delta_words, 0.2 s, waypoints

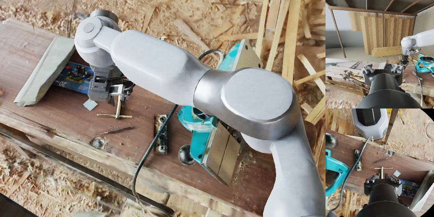R -118 907 462, 0 100 4, -100 0 8, 22. L -383 683 263, 16 25 95, 99 0 -17, 90. Camera 941, 0 90 44, 100 0 0

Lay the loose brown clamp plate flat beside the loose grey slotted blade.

R right 4 down 1 near 3 tipaway 0 open 6
